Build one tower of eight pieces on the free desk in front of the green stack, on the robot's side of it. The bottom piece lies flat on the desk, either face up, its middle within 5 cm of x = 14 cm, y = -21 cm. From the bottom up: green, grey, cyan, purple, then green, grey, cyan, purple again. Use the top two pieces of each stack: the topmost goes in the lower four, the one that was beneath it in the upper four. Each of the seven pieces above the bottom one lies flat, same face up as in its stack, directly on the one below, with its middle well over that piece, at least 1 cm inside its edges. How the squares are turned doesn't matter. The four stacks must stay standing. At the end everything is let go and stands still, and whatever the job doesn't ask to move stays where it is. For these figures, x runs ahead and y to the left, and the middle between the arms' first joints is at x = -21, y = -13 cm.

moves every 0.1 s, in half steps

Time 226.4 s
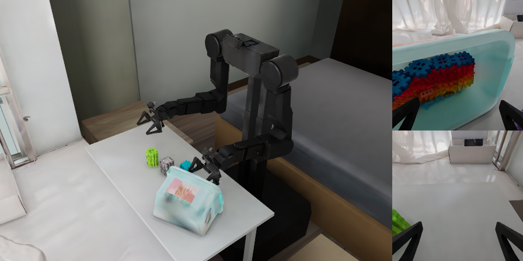C534 R424739609422535448444500583099e518737686 L490738513422534447445502583099e596738572

R506494487512488496470 L508498496
R511488476524476492470 L513498495
R509468462531466497482 L528492480
R506452451533460498500 L540486476
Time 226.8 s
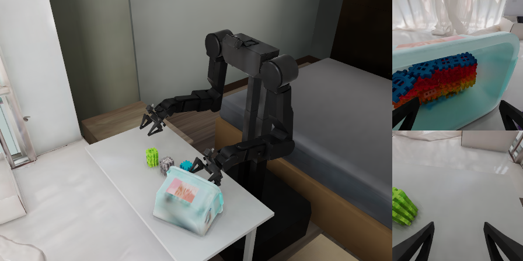C534 R428742605436554445430491571067e509736688 L493737511422533448445501583099e598737571

R513456446534458496500 L553484471
R512464450537460496500 L555484472
R513472448537460496500 L551484471
R511476447538460494500 L546484475
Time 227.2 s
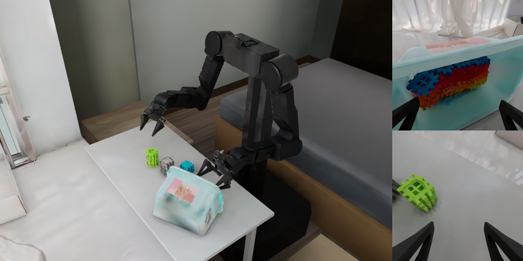C534 R433737596458573446412481543068e490731685 L502735505422533447444501583099e606735568

R511486452537460491500 L536488483
R508492452537460491500 L528492490
R507496457542462492500 L516496498
R509496455541462489500e383422455 L509498501
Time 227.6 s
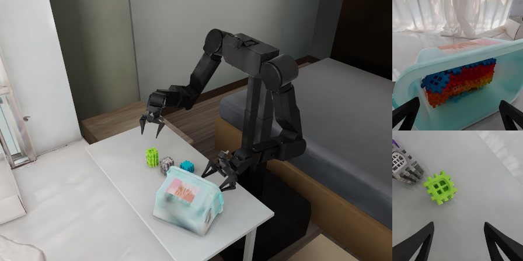C534 R438735586480589459402483510068e471721675 L506733502422533447444501583099e609734566

R509496451540462491500e350370469 L505498503
R498502467547460498500 L505500503
R494508474547462498500 L503500502
R503512463546462493500e411352406
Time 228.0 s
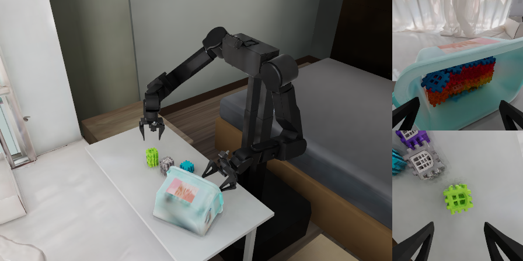C534 R442735578498598483403494478068e446696665 L506733503422533447444502583099e610733566

R504518469539468495500e443382406
R492516473531476501500
R498522484517488497500
R498526492507498500500e493468471
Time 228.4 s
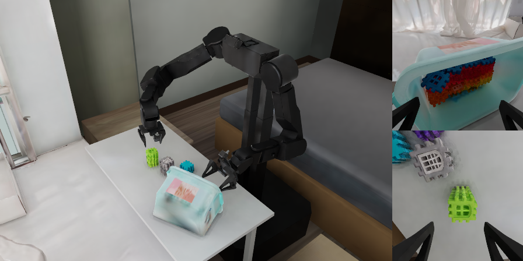C534 R443738573502600499407501463068e440682652 L506733503422533447445502583099e610733566

R497512498e491470489
R487498505504498505500
R486494503
R489494502
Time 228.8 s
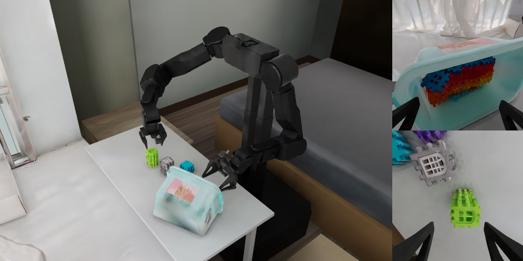C534 R444740573501600500407501462068e439679650 L506733503422533447445502583099e610733566

R489494502
R489494502
R490494500
R493496500
hold
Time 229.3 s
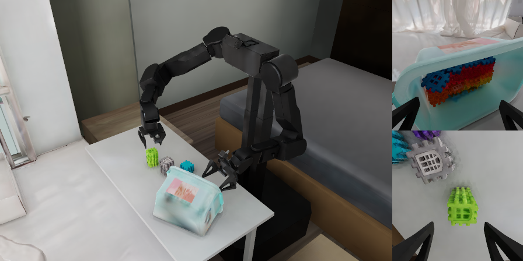C534 R443739573501600500407501463068e439679650 L506733503422533447445502583099e610733566

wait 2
R494516501
R487532501497504501500
R489538502
R501540506e496482488
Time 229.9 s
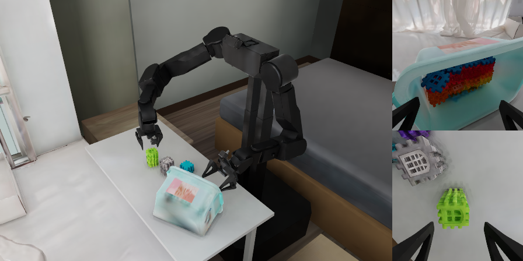C534 R440742572500600497406499465068e439678650 L506733503422533447445502583099e610733566

R512538508e496476485
R501524513508498503500
R494504501
hold
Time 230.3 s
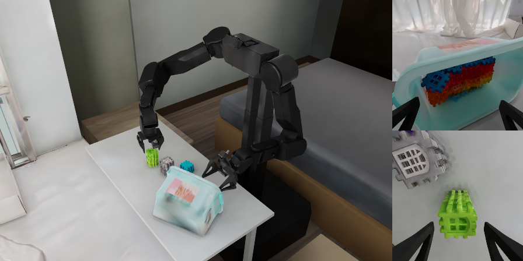C534 R441746573500600499406500465068e438676649 L506733503422533447445502583099e610733566

hold
R503502499
R503502499
R503504499
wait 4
R502504501
R502506501
R502506501
Re496488495
Re496488495
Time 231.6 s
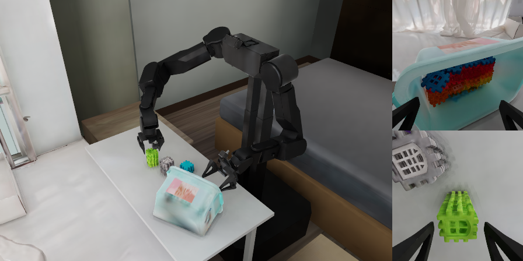C534 R441748573500600499406500465068e438676648 L506733503422533447445502583099e610733566

hold
R497490493
R498494496
R499496497
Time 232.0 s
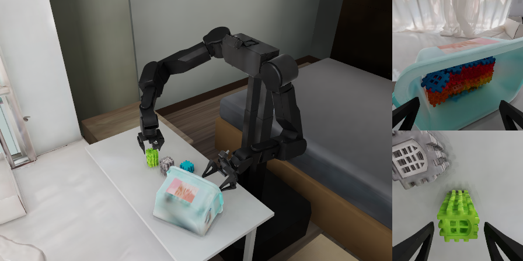C534 R440748574500600500406500465068e438675648 L506733503422533447445502583099e610733566

R501498498
R503500499
R501500498
R501496498
R500494500
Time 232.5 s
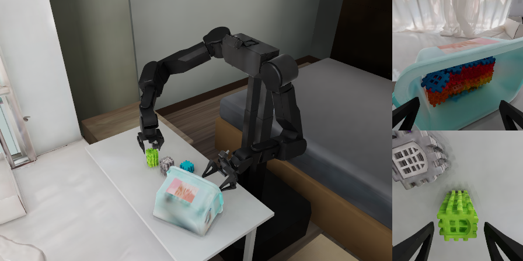C534 R440747573500600499406500465068e438674648 L506733503422533447445502583099e610733566

R500496500
Re498486496
Re498488496
hold
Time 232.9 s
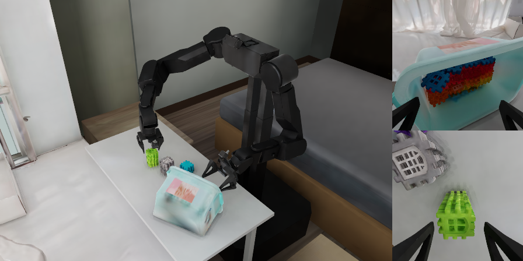C534 R440746573500600499406500465068e438673647 L506733503422533447445502583099e610733566

R503504502
R505504503
R503504502
R504502501
R503502502
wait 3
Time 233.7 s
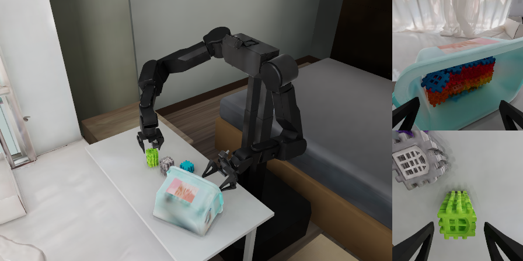C534 R441746573500600499406500465068e438673647 L506733503422533447445502583099e610733566

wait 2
R499504502
R500506500
R499506502
R499506502e499492494
R499506502e499492494
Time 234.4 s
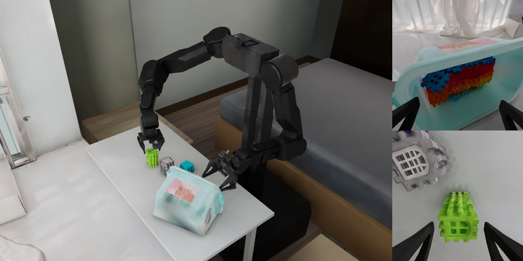C534 R441748573500600499407500464068e438673647 L506733503422533447445502583099e610733566

hold
R493490493
R493490493
R494490494
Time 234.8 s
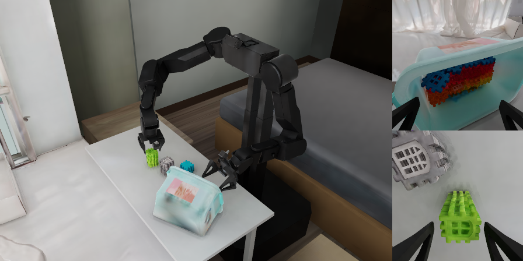C534 R441748573500600500407500464068e438672647 L506733503422533447445502583099e610733566

R496494495
hold
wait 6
R499498502
R502496501
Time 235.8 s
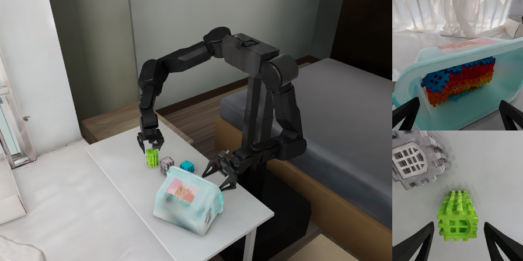C534 R440748573500600499406500465068e438672647 L506733503422533447445502583099e610733566

R502496501500498500470
R503498499500498500470e498490496
R503498499500498500483
R502500501500498500495
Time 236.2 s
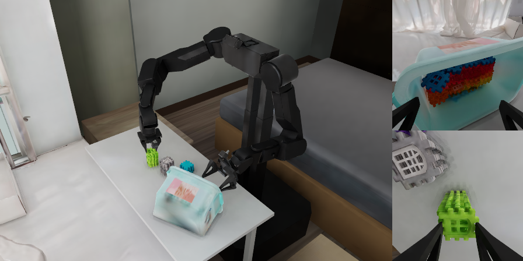C534 R440746573500600499406500465043e437670646 L506733503422533447445502583099e610733566

R505504503500498500495
R506504502500498500495
R508492506501500498505
R512478508
R533464520498494499500
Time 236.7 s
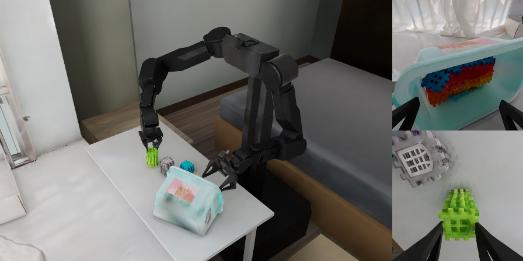C534 R442745574500600500406501465043e437670648 L506733503422533447445502583099e610733566

R544454527497492501500e486464532
R575478543497482501500e488474535
R590506556499474502500
R602554564501472496500
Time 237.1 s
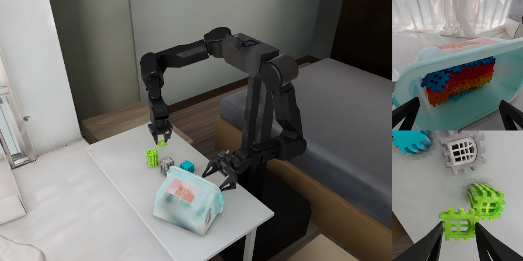C534 R453742581498600498410497456043e435667654 L506733503422533447445502583099e610733566

R596586562502474497500
R577596554506480494500
R561584541503482495500e512542496
R534564525501490498500e509530494
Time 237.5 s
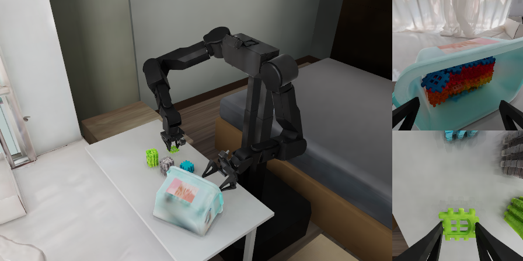C534 R465758590499600498417498444043e437675656 L506733503422533447445502583099e610733566

R527552518504494498500
R519540511
R513536506
R506528502
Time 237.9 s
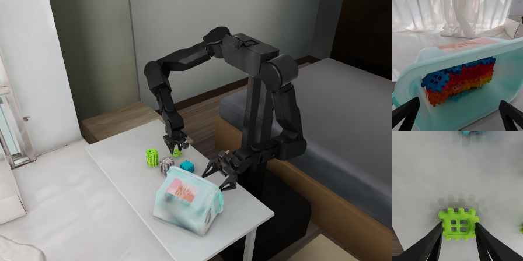C534 R468763591500600499418499443043e438678655 L506733503422533447445502583099e610733566

R505524503
R506518502
R507514504
R508512503
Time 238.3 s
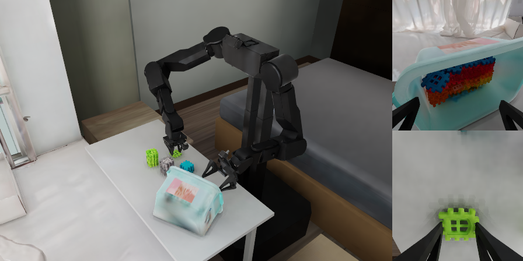C534 R467765591500600499418499443043e439679655 L506733503422533447445502583099e610733566

R508512503
R508512503
R508512503
R505508503
R502504501
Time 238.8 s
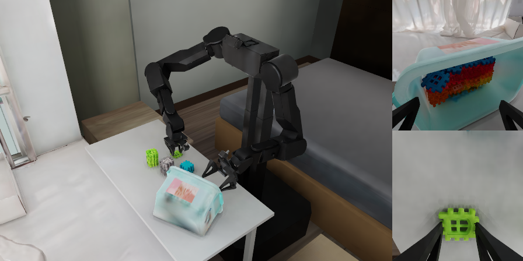C534 R468766592500600500418500443043e439680654 L506733503422533447445502583099e610733566

hold
hold
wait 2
R500500500500500500526
R500498500500500500526
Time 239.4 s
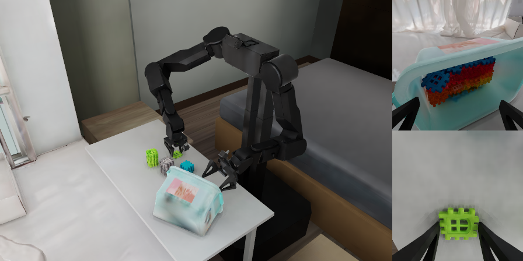C534 R468766592500600500418500443059e439680654 L506733503422533447445502583099e610733566

R500484500500500500517
R499470497
R495442482
R490418469
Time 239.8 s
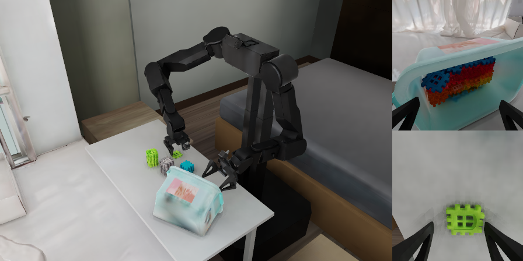C534 R469763593501600503418503443068e438678653 L506733503422533447445502583099e610733566

R473396433492498502500
R468388411492496502500
R467404388492496504500
R457422377492498504500
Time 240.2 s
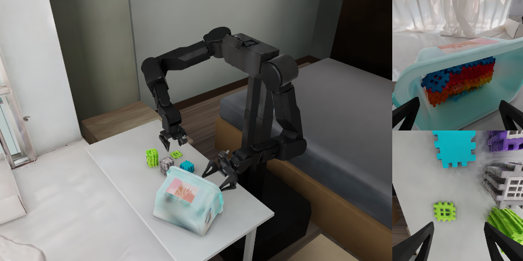C534 R466746577502600501420503440068e438669644 L506733503422533447445502583099e610733566

R457460392
R455486402497504505500e523468416
R464510435498506503500e521482437
R468518459501504506500
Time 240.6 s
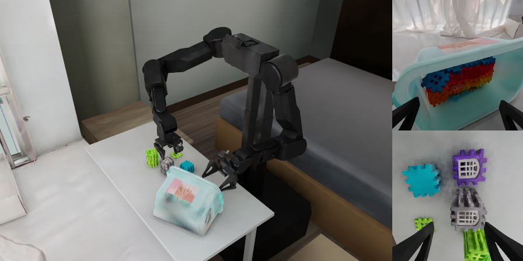C534 R462745560502600499421501439068e442665629 L506733503422533447445502583099e610733566

R477520484
R478518493
R494516498
R501514498
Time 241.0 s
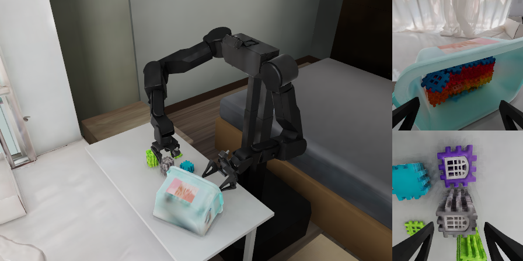C534 R459749559501600499420500440068e443666627 L506733503422533447445502583099e610733566

R502508501
hold
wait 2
R497500501
R497502501
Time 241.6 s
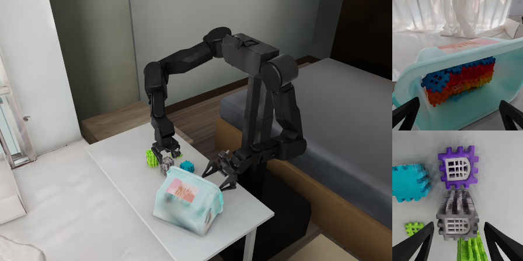C534 R459750558501600499420500440068e443667627 L506733503422533447445502583099e610733566

R497502501499500502470
R499502502500500500470
R503502502501500498483
R502500501500500500492
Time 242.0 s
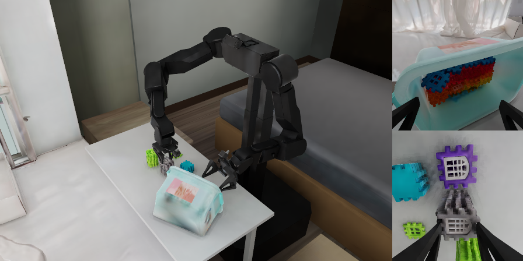C534 R459750558500600499420500440047e443667627 L506733503422533447445502583099e610733566

R502500501500500500492
R502500501500500500492
R502488504
R504476508
R514460529
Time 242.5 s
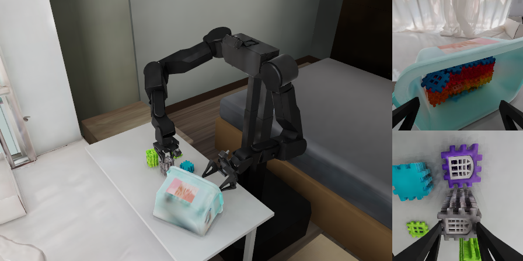C534 R460749560500600501419501441047e442667629 L506733503422533447445502583099e610733566

R517450546
R525464574496500499490
R534478588
R540516597
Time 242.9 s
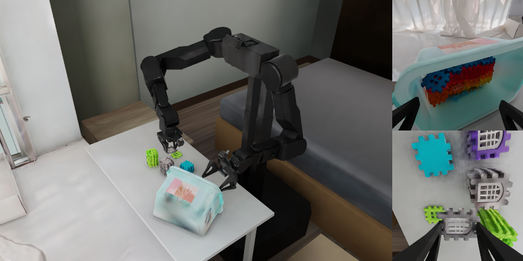C534 R463745575499600499418499443046e438666642 L506733503422533447445502583099e610733566

R543550597499496497490
R537570581
R522566561501498498490
R505548532
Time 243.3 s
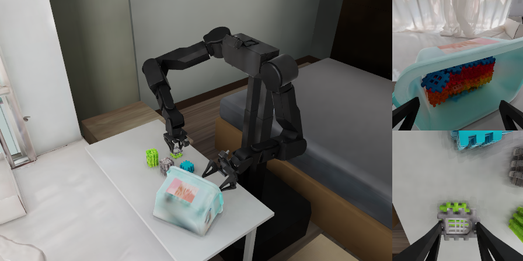C534 R469758589500600500418500442046e437674651 L506733503422533447445502583099e610733566

R503536521
R498528511
R493524507
R488518504
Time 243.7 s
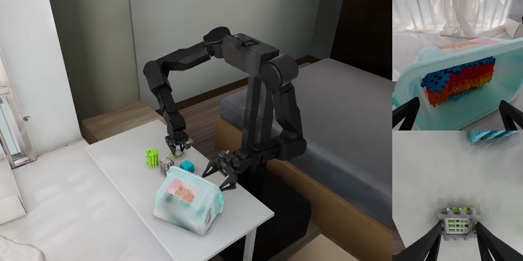C534 R470764591501600499418500442046e438677652 L506733503422533447445502583099e610733566

R490514500
R493506500
R493502500
R494502498
R494502498
R493502500
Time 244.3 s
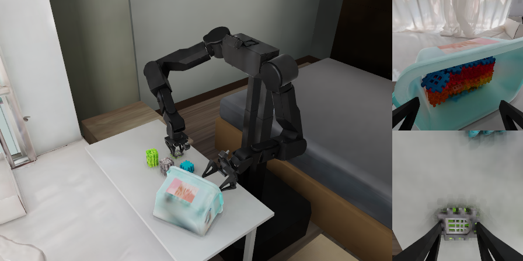C534 R469765591501600499418500442046e438677652 L506733503422533447445502583099e610733566

R494502501
R496502499
hold
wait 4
R497500501500502500523
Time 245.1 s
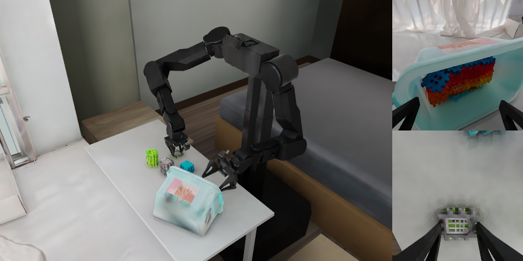C534 R469765591500600499418500442049e438677652 L506733503422533447445502583099e610733566

R497500501500502500523
R502482497500500500517
R510466492
R523440470497496498500
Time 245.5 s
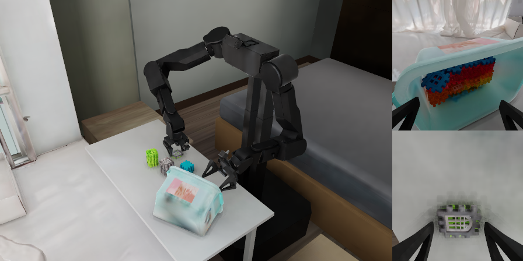C534 R469764593500600503417501444068e438677651 L506733503422533447445502583099e610733566

R531420446495492497500
R541410400491484499500
R552414373490480500500
R553448372491482499500
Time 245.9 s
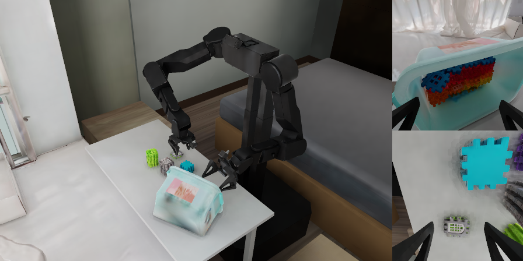C534 R478752577501600502423502436068e440673639 L506733503422533447445502583099e610733566

R535478384493488500500
R515506421
R506518444498498503500
R503520471e517498468
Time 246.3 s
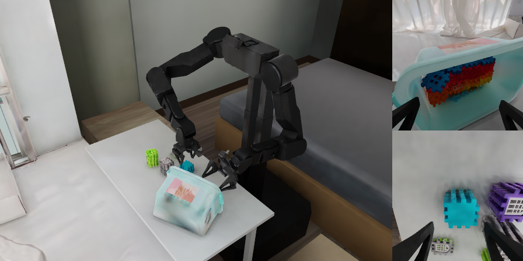C534 R482754562500600499426500432068e446673625 L506733503422533447445502583099e610733566

R503524488
R506518499
R507512497
R507504497
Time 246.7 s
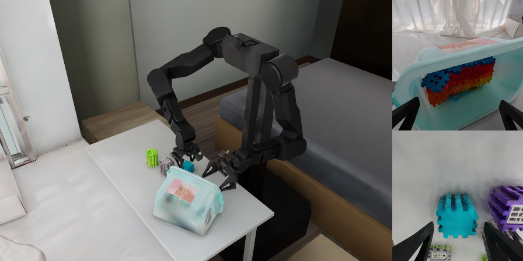C534 R481758561499600500426499433068e447674623 L506733503422533447445502583099e610733566

R509500497
R509496497
R509496497
R509496497
R509496497
R508496498
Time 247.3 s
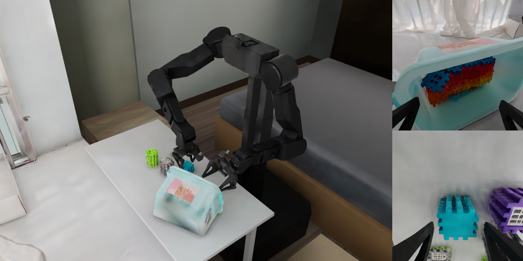C534 R482758561500600500426499433068e448675623 L506733503422533447445502583099e610733566

R506496499
hold
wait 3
R503498499498500499470
R501498498498500499470
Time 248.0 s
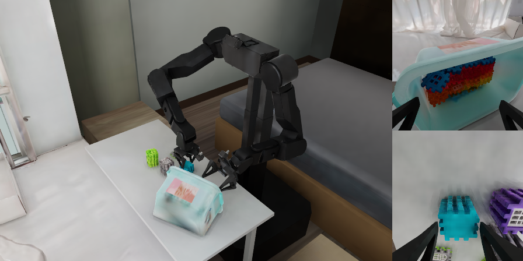C534 R482758561500600499426500432050e448675622 L506733503422533447445502583099e610733566

R500498500501500498482
R497500501500502500494
R496500499500502500494
R497500501500500500494
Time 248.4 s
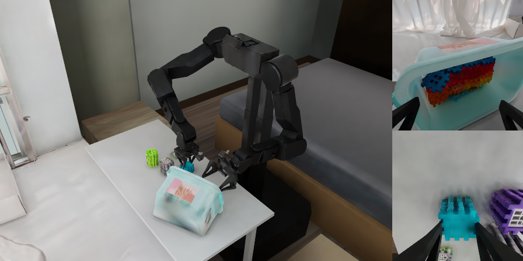C534 R483758561500600499426500432044e447674623 L506733503422533447445502583099e610733566

R495486504500500500504
R492474509
R484462535498504499500
R464452553497508501500
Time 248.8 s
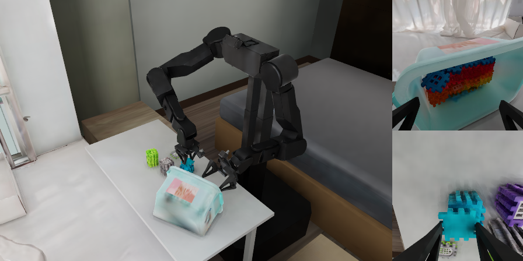C534 R482754566501600500426501433044e445673627 L506733503422533447445502583099e610733566

R446470587499512502500
R445494603497514501500
R456522601498512499500
R464540592501510498500
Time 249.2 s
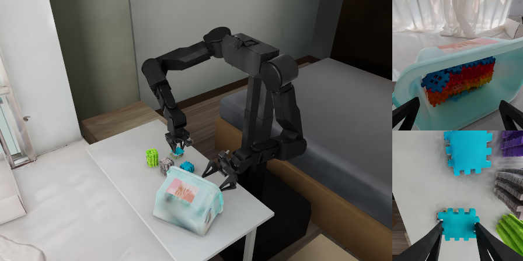C534 R470754583500600498419498441044e438671646 L506733503422533447445502583099e610733566

R486550568504506498500
R495546550
R494534527
R491530520
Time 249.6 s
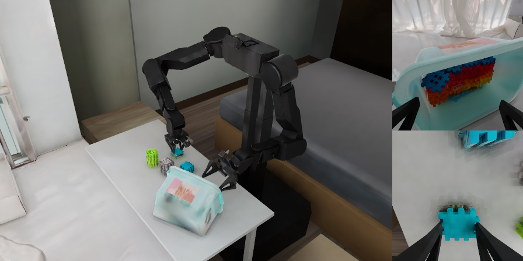C534 R470760590501600498419500442044e437674651 L506733503422533447445502583099e610733566

R492526516
R490524515
R491518513
R491512510
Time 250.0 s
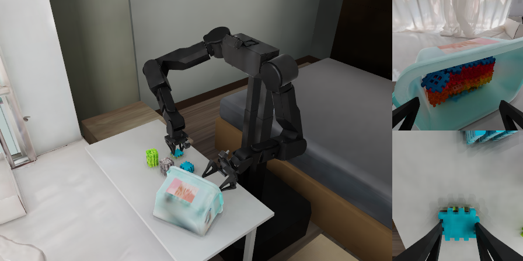C534 R470762590501600498419500442044e438675652 L506733503422533447445502583099e610733566

R492510509
R492510509
R492510509
R493510510
R494508508
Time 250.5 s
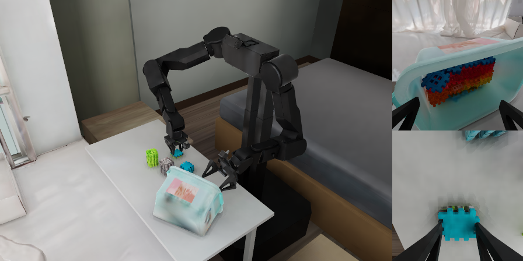C534 R469763591501600499418500442044e438675652 L506733503422533447445502583099e610733566

R496504507
R496502502
hold
hold
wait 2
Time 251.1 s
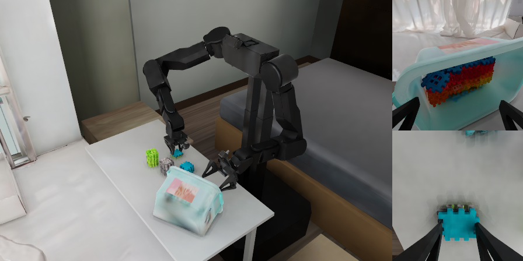C534 R468764591501600499418500443044e438675652 L506733503422533447445502583099e610733566

R500500500500502500519
R500498500500502500519
R501484498500500500513
R503472495
